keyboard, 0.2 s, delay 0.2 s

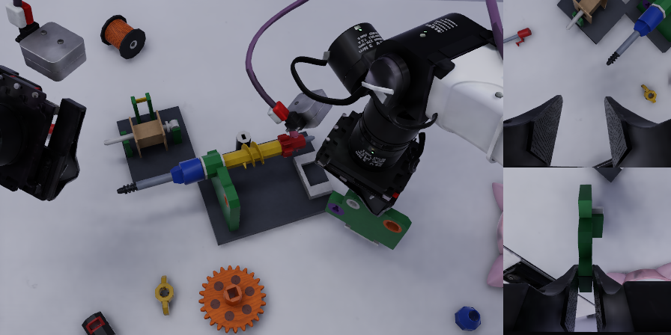R 183 569 262, -5 100 1, 54 2 84, 13. L -194 503 275, 29 77 57, 89 0 -46, 46. Camera 706, 5 88 47, 100 -5 0

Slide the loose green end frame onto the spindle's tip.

R> w9 e6 x13
